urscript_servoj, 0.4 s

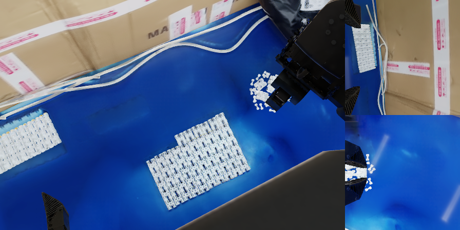R joints -39 -56 79 -98 84 -51 37, 259 -266 17, 0 1 -100, -40 92 1, 19. L joints 59 7 5 -144 5 26 -5, 271 230 196, 81 -10 -57, -12 -99 0, 95. Camera 154 16 963, 16 -8 -98, -42 -91 0
servoj([-0.6878, -0.9702, 1.3754, -1.7129, 1.4574, -0.8943, 0.6415]) # right
rq_move(204) # right
servoj([1.0277, 0.1254, 0.0930, -2.5202, 0.0878, 0.4463, -0.0795]) # left
rq_move(0) # left

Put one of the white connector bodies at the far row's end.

servoj([-0.7305, -0.9290, 1.3704, -1.6537, 1.3407, -1.0106, 0.7224]) # right
rq_move(217) # right
